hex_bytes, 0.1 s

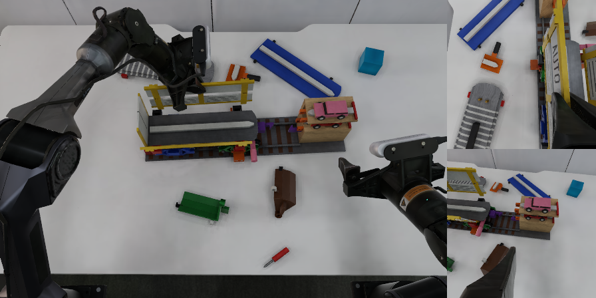R 265 614 233, -15 66 73, 98 0 20, 99. L -56 667 421, 51 86 5, 6 2 -100, 6. Camera 845, -1 92 38, 100 1 0

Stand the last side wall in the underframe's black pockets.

8008008008008008000008087FD7FF800800800FFF
